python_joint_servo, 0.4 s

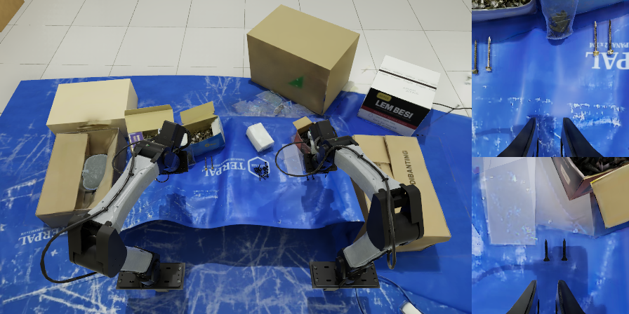R joints 14 90 67 -50 4 9, 334 -238 106, 30 1 -95, 8 -100 1, 15. L joints -19 79 70 -57 -10 -22, 309 234 173, 43 4 -90, 8 -100 0, 18. Camera -185 32 988, 54 0 -84, 0 -100 -1
right.servo_j([0.248, 1.568, 1.169, -0.867, 0.063, 0.156])
right.gripper.move(0.015)
left.servo_j([-0.330, 1.374, 1.215, -0.995, -0.177, -0.377])
left.gripper.move(0.018)

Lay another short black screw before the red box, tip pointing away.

right.servo_j([0.271, 1.445, 1.108, -0.956, 0.070, 0.180])
